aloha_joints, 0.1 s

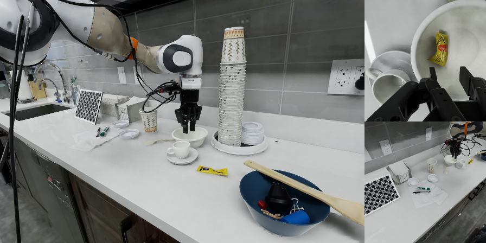R joints -1 49 -18 -64 13 107 80, 721 -149 81, -10 3 -99, 99 -11 -11, 36. Camera 146 -567 361, 75 58 -33, 59 -80 -6
[-0.012, 0.854, -0.315, -1.116, 0.235, 1.865, 1.388, 0.41]

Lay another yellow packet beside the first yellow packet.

[-0.006, 0.887, -0.319, -1.033, 0.225, 1.794, 1.441, 0.40]
